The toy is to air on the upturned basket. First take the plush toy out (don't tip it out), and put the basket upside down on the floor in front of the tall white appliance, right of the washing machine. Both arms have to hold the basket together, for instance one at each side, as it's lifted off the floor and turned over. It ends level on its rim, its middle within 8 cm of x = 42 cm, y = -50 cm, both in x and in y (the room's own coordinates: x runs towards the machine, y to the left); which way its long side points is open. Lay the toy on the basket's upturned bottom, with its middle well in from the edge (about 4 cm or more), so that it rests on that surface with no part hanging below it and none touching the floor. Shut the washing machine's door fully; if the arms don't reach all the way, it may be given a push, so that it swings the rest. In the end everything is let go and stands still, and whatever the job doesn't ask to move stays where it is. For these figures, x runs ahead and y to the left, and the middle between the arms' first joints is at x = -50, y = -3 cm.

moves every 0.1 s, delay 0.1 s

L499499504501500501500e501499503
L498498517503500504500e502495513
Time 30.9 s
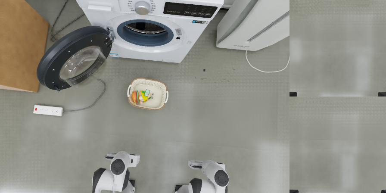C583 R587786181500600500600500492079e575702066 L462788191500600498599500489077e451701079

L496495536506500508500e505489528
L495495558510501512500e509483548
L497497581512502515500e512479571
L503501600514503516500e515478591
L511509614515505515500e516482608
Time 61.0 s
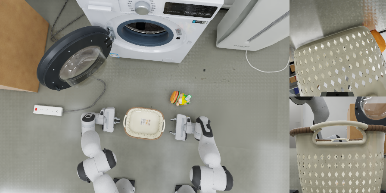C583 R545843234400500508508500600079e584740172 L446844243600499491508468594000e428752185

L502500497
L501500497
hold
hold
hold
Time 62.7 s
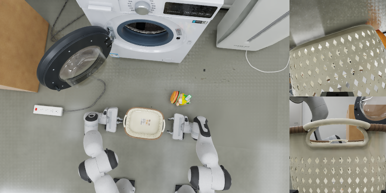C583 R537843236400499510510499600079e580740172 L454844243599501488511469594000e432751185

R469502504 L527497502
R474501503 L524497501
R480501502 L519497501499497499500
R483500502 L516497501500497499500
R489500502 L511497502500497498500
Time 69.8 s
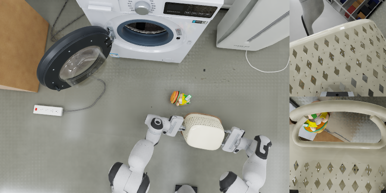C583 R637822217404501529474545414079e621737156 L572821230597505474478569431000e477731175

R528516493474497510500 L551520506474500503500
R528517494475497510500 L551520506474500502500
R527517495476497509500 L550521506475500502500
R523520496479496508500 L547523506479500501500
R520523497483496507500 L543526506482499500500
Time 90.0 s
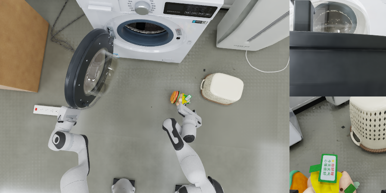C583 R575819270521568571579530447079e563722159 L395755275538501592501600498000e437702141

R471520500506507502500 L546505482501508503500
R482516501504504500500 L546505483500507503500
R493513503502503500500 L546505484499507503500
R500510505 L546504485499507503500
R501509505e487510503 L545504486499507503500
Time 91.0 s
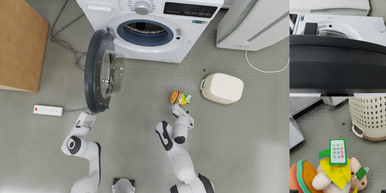C583 R567824269524565572575535444079e554727160 L423755267551505586499600495000e445698130

R503498503e493501498 L520504497499503503500
R504496502e492499496 L518504497499502503500
R502497500 L516504498500502502500
R499500497 L516504498500502502500
R498502495 L515504498500502502500
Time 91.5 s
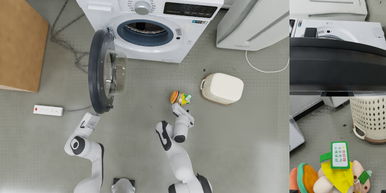C583 R568823271524564573575535444079e552728160 L428755266553507584498600494000e447697128

R499503495 L515503498500502502500
R501502496 L515503499500502502500
R501500497 L515503499500502503500
R501499499e494498496 L512503499
R500498499e494498496 L509503499
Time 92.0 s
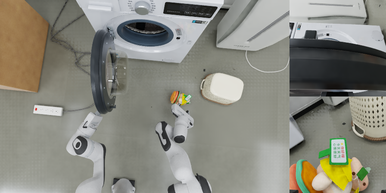C583 R568824270524565572575535444079e551728159 L432755266555507583497600493000e448697128

R500498499 L506503499
R499499498 L505503500
L504503500
L504502500
L503502500
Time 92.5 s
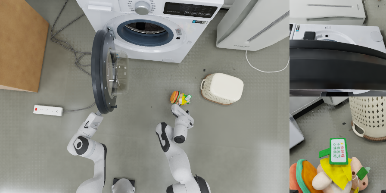C583 R568824269524565572575535444079e550728158 L433756265555508583495600493000e448697127

hold
hold
hold
L498499500
hold
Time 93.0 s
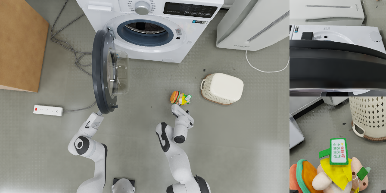C583 R568824270524565572575535444079e550728159 L434756265555509583494600493000e448697127

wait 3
R506501509
R512503517500499500500
R518505526
R522506533501499500500
R522508537
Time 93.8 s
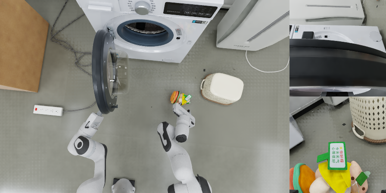C583 R572823273523565572576534445079e552728160 L434756265555508583494600494000e448697127

R520511540501499500500
R517516540
R515519541
R512522541
R510525540502499499500
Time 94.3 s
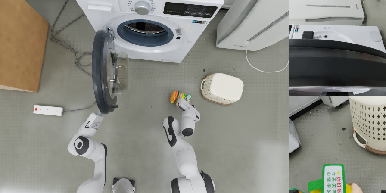C583 R580825283522566572576535445079e556733165 L434756265555508583494600494000e448697127

R508528539503499499500
R507529537503499499500
R505528534
R503526531
R500519525502500500491
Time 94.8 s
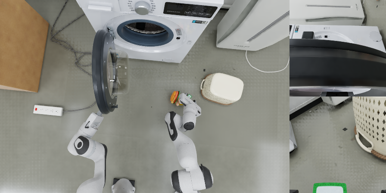C583 R584832291522566572577534446079e558742170 L434756265555508583494600494000e448697127

R499513519502500500491
R499509515502500500483
R498506512502500500483
R499506510502500500483
R499507509501500500483
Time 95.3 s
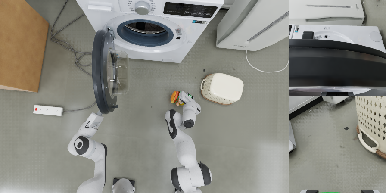C583 R583833294521565573577535446044e558746172 L434756265555508583495600494000e448697127

R500507508501500499483
R500506507501500500483
R500506503500501499485
R500505501500501500485
R499504499500501500487
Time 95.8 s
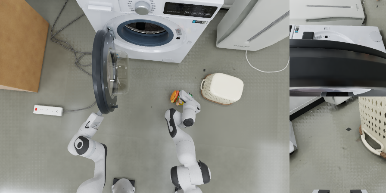C583 R584834297522564573577535447018e558748173 L434756265555508583495600494000e448697127

R498503498500500500492
R498502497500500500492
R498490496500500500492
R498479496
R499460494
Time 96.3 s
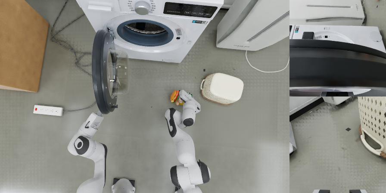C583 R584835297522564574577535446018e557748173 L434756265555508583495600494000e448697127

R500442492
R501425489
R502415485
R503433482
R505435477497500502490
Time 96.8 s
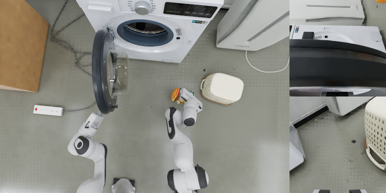C583 R583815299523562575578535448018e552741168 L434756265555508583495600494000e448697127

R506438474497500502490
R508433473497501502490
R508427472498501502490
R508425471498501503490e501448455
R508426469498501503490e505449455
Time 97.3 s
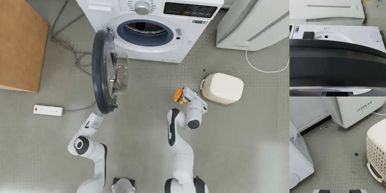C583 R583791296523562575578534448018e548729158 L434756265555508583495600494000e448697127

R509450472497501504490
R510473475496501504490
R509493479496500503490
R509502483497501502490
R508504486497501502490
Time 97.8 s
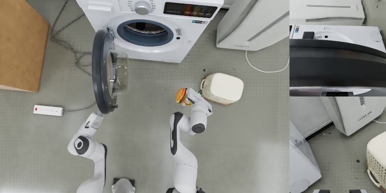C583 R584778292523563575578535448018e547721151 L434756265555508583495600494000e448697127

R507502487498501502490
R506499489
R505496491
R502494494
R500495497
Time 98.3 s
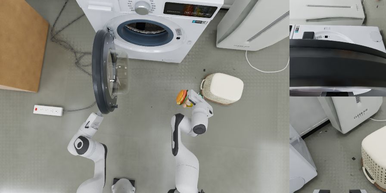C583 R586779289523564573577535446018e548719149 L434756265555508583495600494000e448697127

R498498499
R497502501
R498504502
R499503503
R501502503
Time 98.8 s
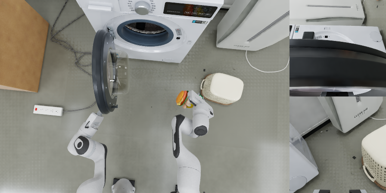C583 R585779288521565573576536446018e549717148 L434756265555508583495600494000e448697127

R502501503
R503500503
R503501503
R502501503
R502501503
R502501503
R502500503
R501499503
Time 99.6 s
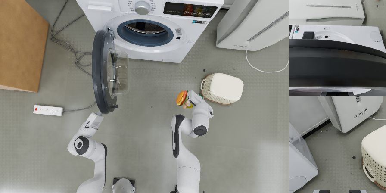C583 R585779288522564573577535446018e549718148 L434756265555508583495600494000e448697127

R500498503
R499498502
R499499501
hold
hold
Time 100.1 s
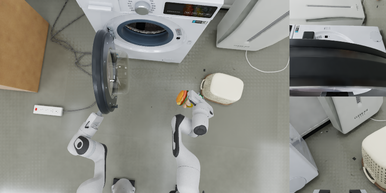C583 R585779289522564574577535446018e550718149 L434756265555508583495600494000e448697127

hold
R505509496494494499490 L512501500499502500500
R510517492488488497490 L525501499498503500500
R511523488485481497490 L536501499498504501500
R509522485484477498490 L543500498497505502500
R502515484487474501490 L546500498497505502500
R495508483489472502490 L545500497497504503500
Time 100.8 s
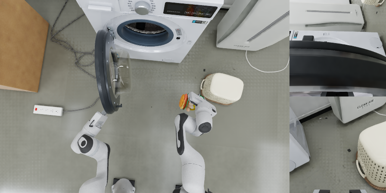C583 R591790287514574566588521457018e557717151 L444757266560510579494600492000e449697127

R488503483492471504490 L544499498497504503500
R483501483495471504490 L543498498497504503500
R479499485498470504490 L542497499497504503500
R477498486501470504490 L542496500497504503500
R475495488503470504490 L542496502497503503500
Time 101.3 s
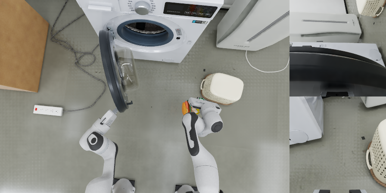C583 R589794284490579561597521489018e570713151 L460757267566513574491599490000e451697128

R474492490506471504490 L541497504497503503500
R473487492509472504490 L541498506498504503500
R473484493511472504490 L541499508498504503500
R472480494513473503490 L540501512497504503500
R472478495515474503490 L539503515497504503500
